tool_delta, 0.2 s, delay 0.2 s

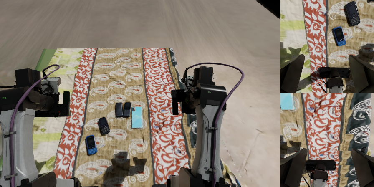R 203 558 340, -1 88 48, 100 -1 4, 87. L -348 557 326, -4 87 49, 100 2 4, 87. Camera 881, 1 79 62, 100 -1 0

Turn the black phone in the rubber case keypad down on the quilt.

L495522525503502497487
